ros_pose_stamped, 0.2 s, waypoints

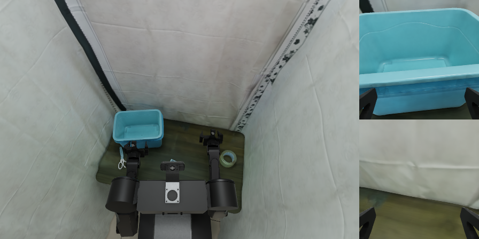R 446 -230 214, 94 -1 -34, 0 -100 3, 99. L 367 235 210, 94 1 -35, 0 -100 -3, 99. Camera -131 -21 1348, 51 -1 -86, 0 -100 1
right_pose: {position: {x: 0.4463, y: -0.2304, z: 0.2138}, orientation: {x: 0.818, y: 0.009, z: 0.575, w: 0.011}}
right_gripper: {position: 0.0991}
left_pose: {position: {x: 0.3669, y: 0.2353, z: 0.2098}, orientation: {x: -0.820, y: 0.008, z: -0.572, w: 0.010}}
left_gripper: {position: 0.0992}

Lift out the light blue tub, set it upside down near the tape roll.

right_pose: {position: {x: 0.4483, y: -0.2213, z: 0.2131}, orientation: {x: 0.818, y: 0.023, z: 0.574, w: -0.021}}
right_gripper: {position: 0.0592}
left_pose: {position: {x: 0.3626, y: 0.2354, z: 0.2147}, orientation: {x: -0.828, y: 0.007, z: -0.560, w: 0.010}}
left_gripper: {position: 0.0592}
